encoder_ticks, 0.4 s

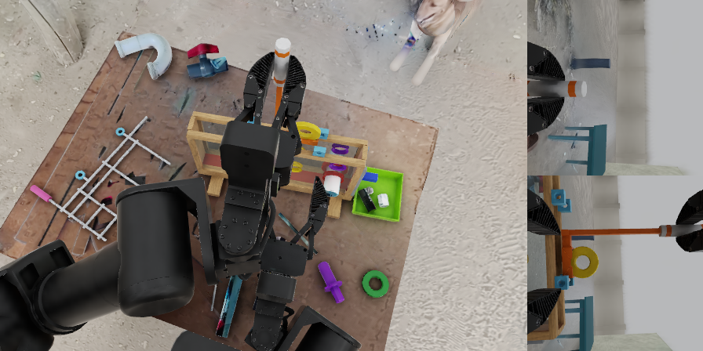R joints -23 -19 81 -89 -15 -21 -67, 428 61 187, 98 17 13, 17 -98 -3, 61. L joints -12 24 -38 -142 32 41 69, 485 116 380, 98 18 -3, 18 -98 -1, 18. Camera 151 5 845, 37 15 -92, 37 -93 0
1790,1833,2972,1032,1880,1809,1281,61,1906,2317,1618,429,2410,2510,2839,18

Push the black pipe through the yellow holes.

1829,1775,2976,828,1729,1982,1253,55,1906,2317,1618,429,2410,2511,2839,0
